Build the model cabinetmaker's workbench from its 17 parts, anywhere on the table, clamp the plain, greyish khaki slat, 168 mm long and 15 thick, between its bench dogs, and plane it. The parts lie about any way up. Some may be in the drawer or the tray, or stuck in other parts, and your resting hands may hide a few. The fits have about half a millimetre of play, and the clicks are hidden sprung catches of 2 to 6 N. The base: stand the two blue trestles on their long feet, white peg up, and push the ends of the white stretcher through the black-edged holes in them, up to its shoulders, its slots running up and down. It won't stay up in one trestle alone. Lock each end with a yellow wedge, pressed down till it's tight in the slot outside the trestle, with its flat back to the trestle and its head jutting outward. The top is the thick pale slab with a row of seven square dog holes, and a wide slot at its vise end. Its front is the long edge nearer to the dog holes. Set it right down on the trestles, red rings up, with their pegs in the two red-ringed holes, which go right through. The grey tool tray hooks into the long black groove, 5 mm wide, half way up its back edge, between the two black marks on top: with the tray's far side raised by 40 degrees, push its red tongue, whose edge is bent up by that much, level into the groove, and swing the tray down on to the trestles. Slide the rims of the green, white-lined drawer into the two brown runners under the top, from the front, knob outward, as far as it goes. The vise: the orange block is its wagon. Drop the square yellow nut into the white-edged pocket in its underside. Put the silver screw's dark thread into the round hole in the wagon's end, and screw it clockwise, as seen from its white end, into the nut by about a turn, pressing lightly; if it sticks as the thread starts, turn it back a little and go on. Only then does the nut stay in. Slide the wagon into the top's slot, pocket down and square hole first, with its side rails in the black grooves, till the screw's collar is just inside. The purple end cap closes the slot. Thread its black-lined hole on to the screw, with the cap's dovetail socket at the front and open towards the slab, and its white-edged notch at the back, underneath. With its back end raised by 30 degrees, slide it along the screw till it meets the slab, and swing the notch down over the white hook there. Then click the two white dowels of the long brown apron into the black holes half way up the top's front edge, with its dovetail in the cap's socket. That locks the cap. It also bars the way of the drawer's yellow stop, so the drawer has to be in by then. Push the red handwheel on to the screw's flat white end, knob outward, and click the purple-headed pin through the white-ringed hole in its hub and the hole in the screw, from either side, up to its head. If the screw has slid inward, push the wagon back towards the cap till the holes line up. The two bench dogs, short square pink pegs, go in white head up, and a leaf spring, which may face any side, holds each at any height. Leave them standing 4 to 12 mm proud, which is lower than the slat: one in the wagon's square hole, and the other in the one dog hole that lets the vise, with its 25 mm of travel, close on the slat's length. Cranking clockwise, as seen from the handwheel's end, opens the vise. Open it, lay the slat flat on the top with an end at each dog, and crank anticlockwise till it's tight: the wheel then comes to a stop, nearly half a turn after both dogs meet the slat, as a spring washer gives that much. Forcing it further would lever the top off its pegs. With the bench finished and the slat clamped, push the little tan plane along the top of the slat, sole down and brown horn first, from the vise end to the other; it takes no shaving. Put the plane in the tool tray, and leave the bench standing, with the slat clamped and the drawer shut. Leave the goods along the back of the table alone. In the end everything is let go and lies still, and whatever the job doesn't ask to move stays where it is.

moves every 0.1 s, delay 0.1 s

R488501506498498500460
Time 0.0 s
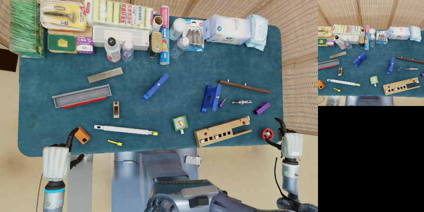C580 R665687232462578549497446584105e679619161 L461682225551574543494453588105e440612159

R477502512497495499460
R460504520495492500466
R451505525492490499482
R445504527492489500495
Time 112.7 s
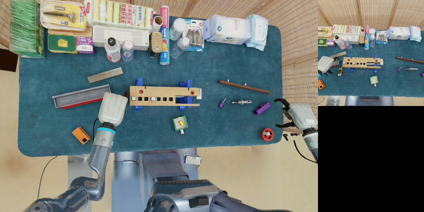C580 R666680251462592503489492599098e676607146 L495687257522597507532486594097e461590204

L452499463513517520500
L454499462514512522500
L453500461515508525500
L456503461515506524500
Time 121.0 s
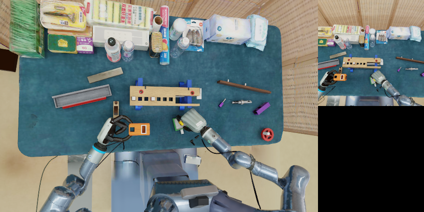C580 R572733238462587468437501577034e659658184 L506682237587450500500500600035e454648189

R500504501
R500503501
hold
hold
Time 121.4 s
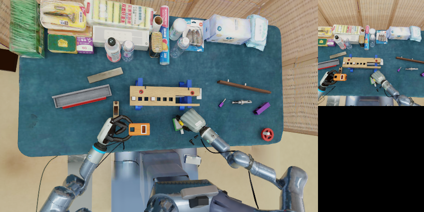C580 R572734238462587468437500577034e659659183 L506682237587450500500500600035e454648189

hold
hold
R500500500500500500468
R500500500500500500468
R500500500500500500482
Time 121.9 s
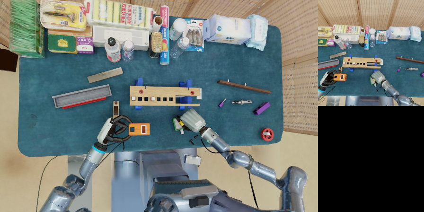C580 R572734238462587468437501577024e659659184 L506682237587450500500500600035e454648189

R500500500500500500482
R500500500500500500482
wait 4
R500489500
R500479500
R502472500502494500490
R504471499503489499490
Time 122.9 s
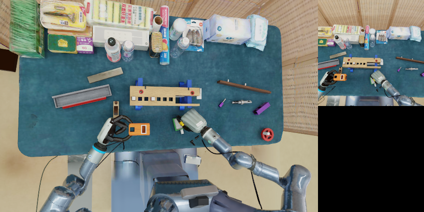C580 R571728238461586467436500577024e661655186 L506682237587450500500500600035e454648189

R504472498505481499490
R504474497507474499490
R505477496508470498490
R506477497508469498490
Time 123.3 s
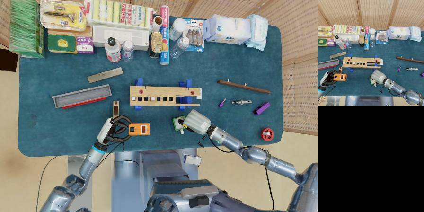C580 R572717236472589464416496554024e666643192 L506682237587450500500500600035e454648189

R505478496507469498490
R505478496507470498490
R504479495508470498490
R504479495508469499490e490492518
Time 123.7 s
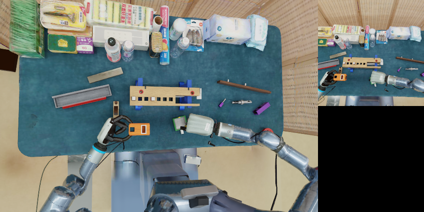C580 R573707233492594466400494507024e666634199 L506682237587450500500500600035e454649190

R504479495507469499490e486493522 L510503499501501503490
R504479495507470499490 L520506498503503505490
R503479494507470499490 L535511496504505508490
R503479495507470498490 L547514494505506510490
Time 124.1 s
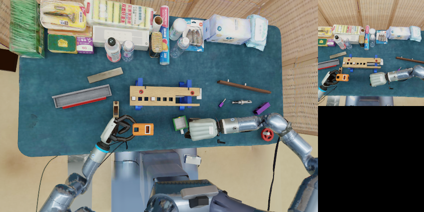C580 R575699231506597476407497462024e659629209 L514684237591458496503495600035e456649192

R502479495506470498490 L553514494505507510490
R503479495507469499490 L554515494505507511490
R503479495507469499490 L554516494505507512490
R503480494506470498490 L554516494505507512490
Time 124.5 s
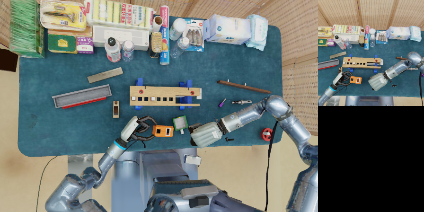C580 R576690229515598491433504426024e646623219 L536690235596476484514488598035e463651198

R502480495506470498490 L551513495504506509490
R502481495506470498490 L547511496503505507490
R502484495506475499490 L536506497501502504490
R502487496505479499490 L527502498
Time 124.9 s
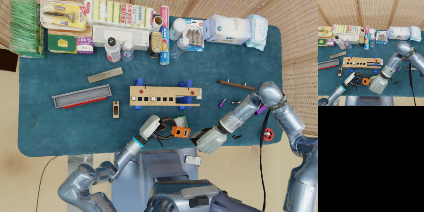C580 R576682227517598507468512406024e632618226 L555694233596487477521484596035e469653203

R499500500503487498490 L514501499
R495512503501494499490 L505501499
R498511502
R500503500
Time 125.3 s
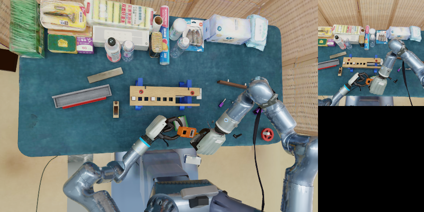C580 R576684227516598512480515403024e625617227 L558694233596487477521485597035e471655204

hold
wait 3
R500501501503501499490
R499502501506502498490
R498502503508503498490
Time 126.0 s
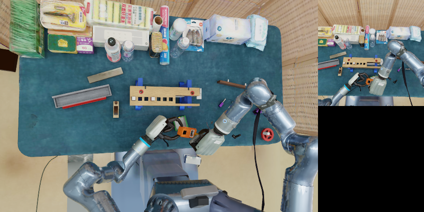C580 R575685227518597515480518404024e627616227 L558694233596487477521485597035e471655204

R498502503508503499490
R498502503507502499490
R499502502507502499490
R498502502508503499490
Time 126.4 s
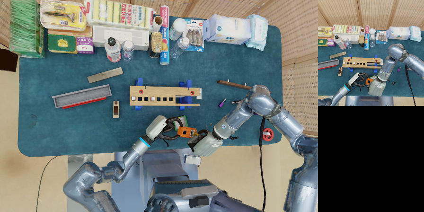C580 R575686227521595523477528407024e632613226 L558694233596487477521485597035e471655204

R499503503508503498490
R498501503505501499490
R500500502
R501500502
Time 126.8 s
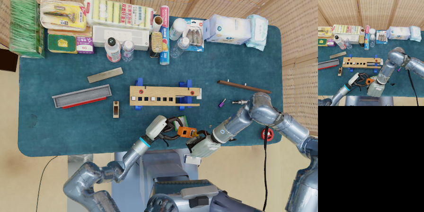C580 R574686227523593529476534409024e634612225 L558694233596487477521485597035e471655204

R500500502
R500500502
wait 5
R499503501499501500490
R498506502
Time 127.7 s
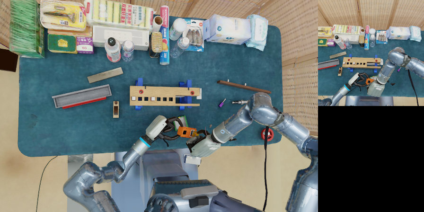C580 R574686228523593529475535410024e634612225 L558694233596487477521485597035e471655204

R498505499498500501490
R498503496497499501490
R499501497492497502490
R499501499488494502490
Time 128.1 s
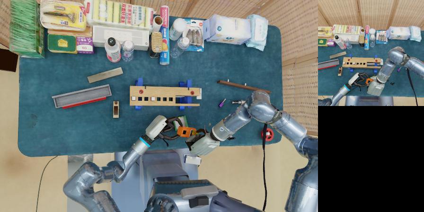C580 R574688228522594526475532408024e632614226 L558695233597488477521485597035e471655204

R499502499487495502490
R499502499487496502490
R499503499492498501490
R498505499497500499490
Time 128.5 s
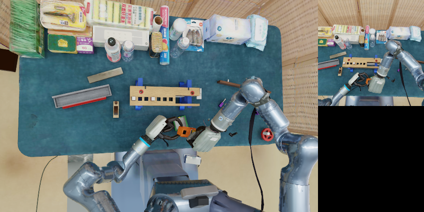C580 R574688229518598512480515403024e621619228 L558695233597488477521485597035e471655204

R498504499
R498502498
R498501498
R498501499
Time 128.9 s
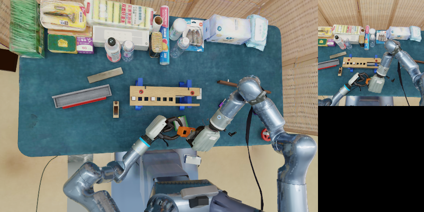C580 R574689229519598511481515403024e619620228 L558695233597487477521485597035e471655204

R498501499
R498501499
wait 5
R500500501500500500518
R501500501500500500518
R501499501500500500513
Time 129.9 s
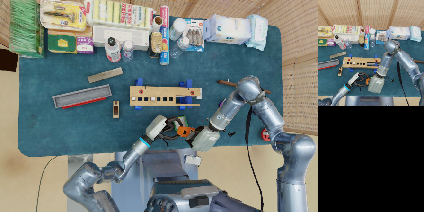C580 R574689229518598511481515403026e618620228 L558694233596487477521485597035e471655204

L499502501
L499502502
R502499499 L499502501
R502499499
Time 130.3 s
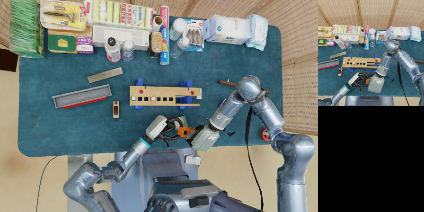C580 R573689229518598511480515403029e618620228 L559694233596487477521485597035e471655204

hold
hold
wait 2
R497501502500501501500
R494501503501503501500
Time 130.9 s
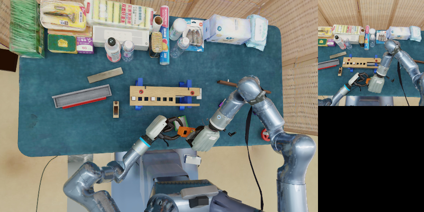C580 R574689229518598511481515403029e618620228 L558694233596487477521485597035e471655204

R492501501
R492500502500502501500
R495500501
R498501500
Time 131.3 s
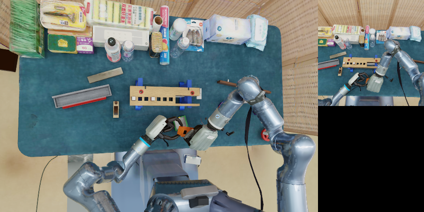C580 R572689230518598511478515404029e618620228 L558694233597487477521485597035e471655204

hold
hold
hold
hold
R499500500500500501467
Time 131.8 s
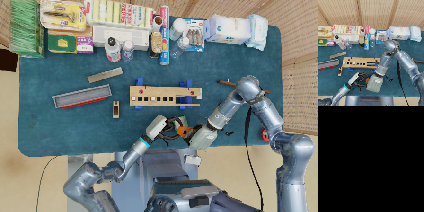C580 R571689230518598511478515404029e618621228 L558694233596487477521485597035e471655204

R499500500500500501467
R500501500500500500482
R500500500500500500482
R500500500500500500482
hold
R500498500 L500499500
R501496499 L501498500
R503493498
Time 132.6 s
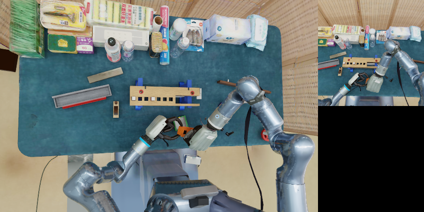C580 R571689230518598511478514404024e619620228 L558694233596487477521486597035e471655204

R504491499
R504491499502500506490 L499501501501500500490
R503492497504499511490 L499500502502501500490
R504493497508498518490 L499500501503501499490
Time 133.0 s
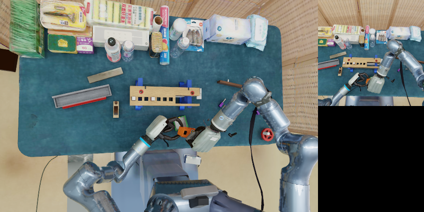C580 R573686229512598512477515404024e625620227 L558694233596487476522485596035e471655204

R503494497510498524490 L498500500503502499490
R504496497511497528490 L498500500504502499490
R503497496513496531490 L498500500505502499490
R503500496512496529490 L498499500504503498490
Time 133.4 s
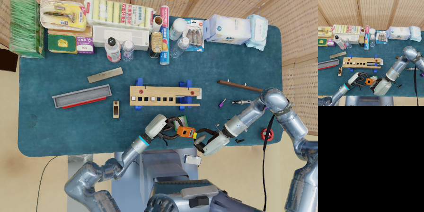C580 R573684228473593527476521405024e645625220 L558694234596487473524479595035e472656204

R502502496511496528490 L498500500504503498490
R500502495509496524490 L499500500504502499490
R501503496507497519490 L499500499503502499490
R500501497505497514490
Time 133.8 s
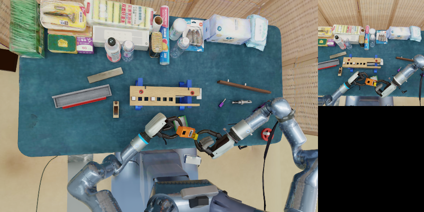C580 R573685227439569538473527408024e654636211 L557694234594487470526474593035e474657204

R501501497503498509490
R500500498501499505490
hold
hold
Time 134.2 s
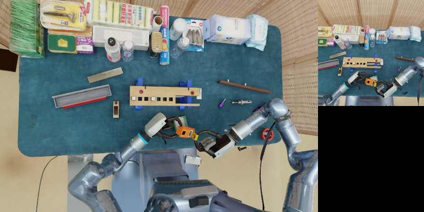C580 R573685227431560540471528408024e654640209 L557694234594487469527473593035e474657204

hold
hold
hold
hold
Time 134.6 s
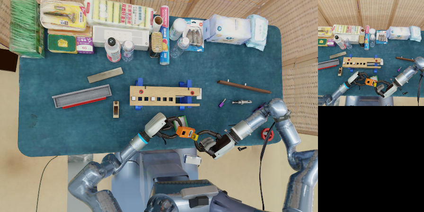C580 R574685227431560539471527408024e654641208 L557694234594487469527473592035e474657203

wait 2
R500501500503501501490
R500502500506503502490
R500504501507504502490
R500504502507505502490
R500504502507505502490
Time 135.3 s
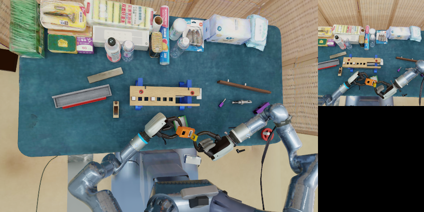C580 R573686226430554547466534412024e658642204 L557694234594487469527473592035e474657203

R501504501507504502490
R501504502507504502490
R501505502507504503490
R500504501507505503490
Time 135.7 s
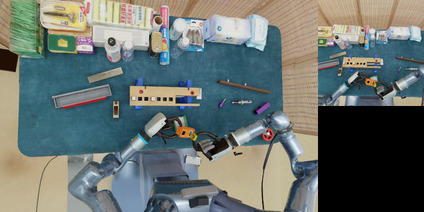C580 R573687227431545556460541418023e662645198 L557694234594487469527473592035e474657203

R499504500506505502490
R499502500504502501490
hold
hold
